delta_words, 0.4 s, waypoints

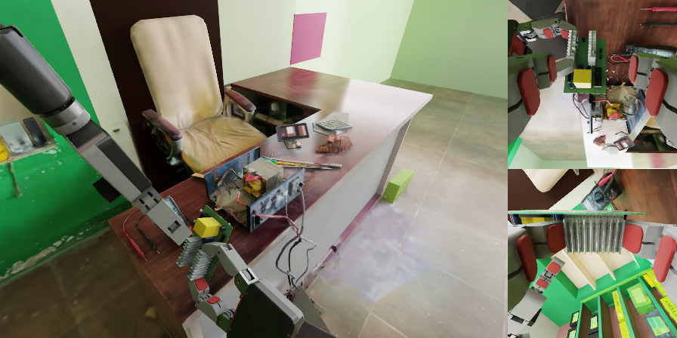R -129 531 352, -72 1 70, -39 82 -41, 60. L -187 390 361, 22 95 21, -70 0 72, 105. Base. Camera 636, 0 58 82, 100 0 0

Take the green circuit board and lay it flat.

R down 2 near 2 tipnear 16 tipleft 15 close 55 L right 9 near 2 tipaway 0 close 1 B500500500
